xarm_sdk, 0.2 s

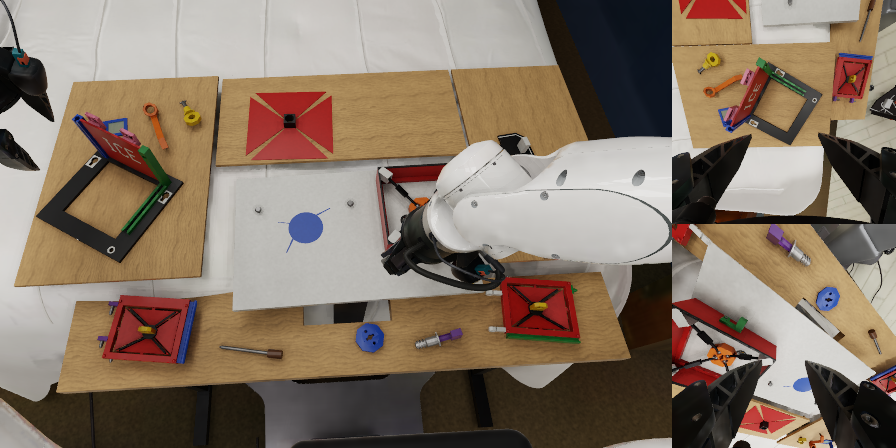R 342 -77 132, 19 18 -96, -63 78 2, 52. L 478 447 249, 0 0 -100, -100 -2 0, 83. Camera 89 34 735, 44 -2 -90, -4 -100 0
right.set_servo_cartesian([341.7, -76.6, 132.1, 178.5, 15.2, -141.5])
right.set_gripper_position(535)
left.set_servo_cartesian([478.4, 447.5, 249.0, 179.9, 0.1, -88.8])
left.set_gripper_position(850)

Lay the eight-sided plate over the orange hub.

right.set_servo_cartesian([317.7, -65.2, 126.2, 178.6, 11.6, -141.8])
right.set_gripper_position(544)
left.set_servo_cartesian([478.3, 447.6, 248.9, 180.0, 0.1, -88.8])
